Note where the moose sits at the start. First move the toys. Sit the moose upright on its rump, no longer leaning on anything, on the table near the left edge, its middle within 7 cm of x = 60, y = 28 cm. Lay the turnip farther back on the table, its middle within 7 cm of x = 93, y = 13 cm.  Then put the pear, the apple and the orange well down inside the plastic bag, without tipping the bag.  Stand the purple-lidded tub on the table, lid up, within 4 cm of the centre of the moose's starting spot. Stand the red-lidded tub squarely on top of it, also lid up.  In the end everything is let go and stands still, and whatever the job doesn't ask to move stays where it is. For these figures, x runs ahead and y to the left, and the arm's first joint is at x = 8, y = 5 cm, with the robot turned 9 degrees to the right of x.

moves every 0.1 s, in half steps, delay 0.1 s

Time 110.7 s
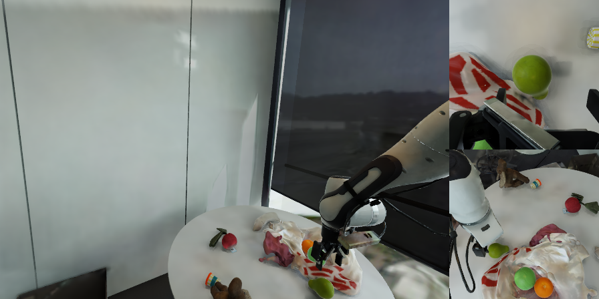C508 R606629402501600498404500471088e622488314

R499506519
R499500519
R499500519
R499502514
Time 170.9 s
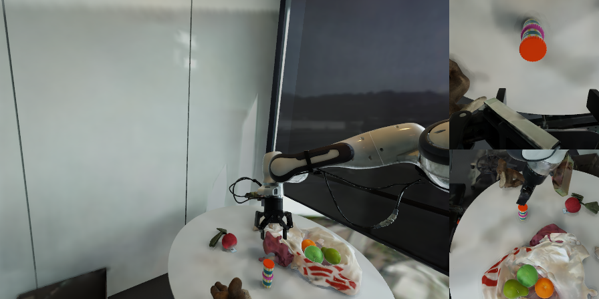C508 R557612413503595468599501513088e633510352

R502492499
R499492498
R499496498
hold
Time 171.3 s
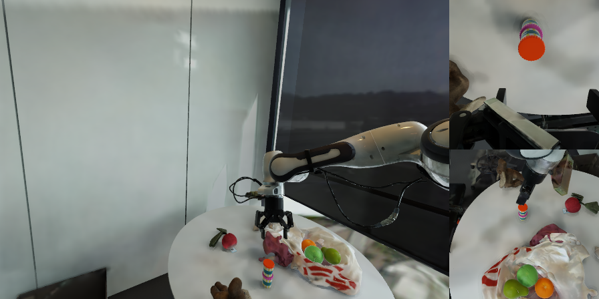C508 R557610413504595469599501513088e633509352

hold
hold
hold
hold
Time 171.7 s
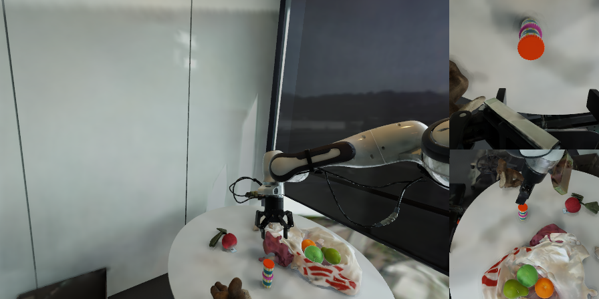C508 R557610413504595469599500513088e633509351

hold
hold
hold
hold
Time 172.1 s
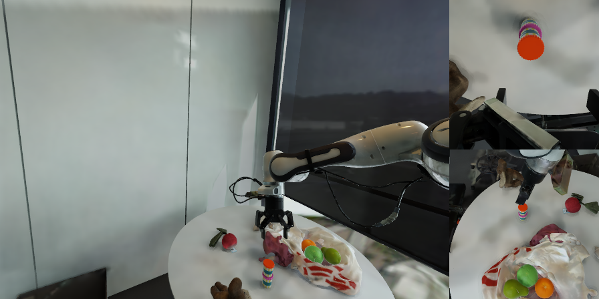C508 R557610413504595469599500513088e633509351

hold
hold
hold
hold
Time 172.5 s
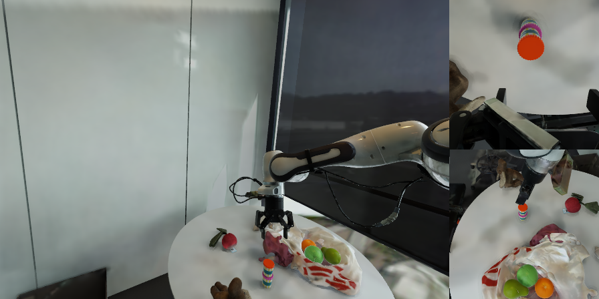C508 R557610413504595469599500513088e633509351

done
